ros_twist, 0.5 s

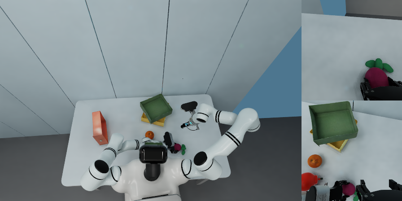R 315 -265 252, 24 4 -97, 18 -98 0, 62. L 241 -198 26, 11 -65 -75, -99 -16 0, 50. Camera -153 10 1371, 52 -3 -85, -8 -100 -1

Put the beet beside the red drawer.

right_twist: {linear: {x: 0.000, y: 0.000, z: 0.000}, angular: {x: 0.00, y: 0.00, z: 0.00}}
right_gripper: {position: 0.062}
left_twist: {linear: {x: 0.031, y: 0.077, z: 0.092}, angular: {x: -0.33, y: -0.04, z: 0.14}}
left_gripper: {position: 0.009}
